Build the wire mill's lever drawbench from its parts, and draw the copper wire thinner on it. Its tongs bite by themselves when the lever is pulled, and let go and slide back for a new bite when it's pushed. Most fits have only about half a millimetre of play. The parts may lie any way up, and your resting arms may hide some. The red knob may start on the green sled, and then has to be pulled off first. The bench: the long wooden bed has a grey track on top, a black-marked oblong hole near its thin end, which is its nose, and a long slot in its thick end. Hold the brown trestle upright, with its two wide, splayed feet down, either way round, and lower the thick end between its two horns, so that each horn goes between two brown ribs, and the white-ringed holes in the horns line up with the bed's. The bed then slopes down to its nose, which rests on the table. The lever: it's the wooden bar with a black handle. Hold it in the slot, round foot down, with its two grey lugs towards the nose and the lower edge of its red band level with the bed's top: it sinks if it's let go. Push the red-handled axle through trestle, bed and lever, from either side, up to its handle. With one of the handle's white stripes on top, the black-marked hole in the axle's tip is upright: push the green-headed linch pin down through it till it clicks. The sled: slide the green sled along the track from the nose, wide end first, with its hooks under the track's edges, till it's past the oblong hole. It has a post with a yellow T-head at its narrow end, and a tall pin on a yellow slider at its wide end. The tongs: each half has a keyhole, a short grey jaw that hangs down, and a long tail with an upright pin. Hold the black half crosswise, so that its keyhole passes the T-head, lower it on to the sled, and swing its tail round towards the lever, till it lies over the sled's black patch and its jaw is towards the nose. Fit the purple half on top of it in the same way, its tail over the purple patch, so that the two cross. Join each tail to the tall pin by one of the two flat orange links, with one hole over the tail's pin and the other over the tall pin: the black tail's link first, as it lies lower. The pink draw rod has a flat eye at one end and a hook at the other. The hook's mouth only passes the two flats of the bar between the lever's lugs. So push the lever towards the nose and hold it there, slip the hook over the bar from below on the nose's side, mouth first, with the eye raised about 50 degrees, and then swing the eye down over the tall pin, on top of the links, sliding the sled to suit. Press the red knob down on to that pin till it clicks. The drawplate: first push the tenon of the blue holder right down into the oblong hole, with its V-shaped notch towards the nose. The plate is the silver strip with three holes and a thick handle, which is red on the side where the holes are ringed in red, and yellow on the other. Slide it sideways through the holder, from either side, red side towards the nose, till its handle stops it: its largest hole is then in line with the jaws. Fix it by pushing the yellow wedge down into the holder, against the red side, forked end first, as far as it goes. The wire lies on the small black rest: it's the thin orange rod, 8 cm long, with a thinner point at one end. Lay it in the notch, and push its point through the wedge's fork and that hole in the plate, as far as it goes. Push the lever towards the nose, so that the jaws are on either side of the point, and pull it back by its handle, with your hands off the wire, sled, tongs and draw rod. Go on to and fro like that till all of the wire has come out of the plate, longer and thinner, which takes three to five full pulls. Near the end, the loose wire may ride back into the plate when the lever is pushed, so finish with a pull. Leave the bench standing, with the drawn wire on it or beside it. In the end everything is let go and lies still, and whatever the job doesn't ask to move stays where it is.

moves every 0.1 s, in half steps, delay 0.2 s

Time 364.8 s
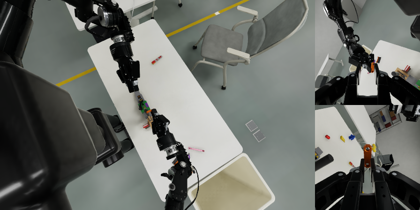C576 R493636281462512592541413528012e503588180 L478613292526540412565425486030e408563363

R480474517516508512490e476540485
R481472519519512515490
R478478515515508516490
R482480515514508514490
